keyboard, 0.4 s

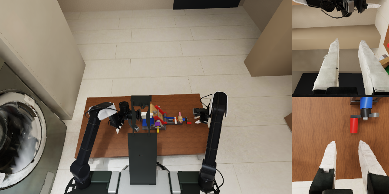R 338 1053 523, -50 87 2, 3 0 100, 30. L 9 934 497, 100 -4 -7, 4 100 7, 29. Camera 1455, -2 82 57, 100 2 0

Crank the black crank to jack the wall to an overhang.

esc
